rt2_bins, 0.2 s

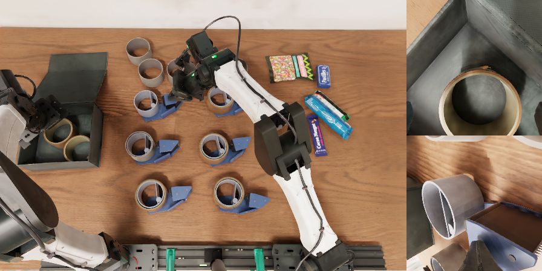R 453 126 64, -6 71 -70, 3 -70 -72, 0. L 356 474 92, 27 27 -92, 71 -71 0, 95. Camera 77 38 777, 33 -1 -94, -1 -100 1

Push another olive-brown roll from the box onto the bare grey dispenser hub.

0 128 128 128 127 129 128 255 128 128 128 129 127 128 1
